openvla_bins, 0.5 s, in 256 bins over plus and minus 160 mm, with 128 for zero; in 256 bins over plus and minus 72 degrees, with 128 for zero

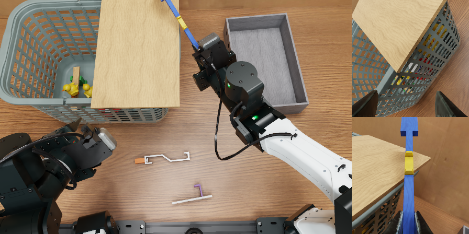R 52 -164 707, -47 -76 44, 84 -53 -2, 10. L -181 32 600, 20 -53 82, 54 76 37, 51. Camera 895, -4 -34 -94

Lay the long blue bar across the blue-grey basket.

80 187 80 157 133 71 0 158 92 96 125 131 183 135
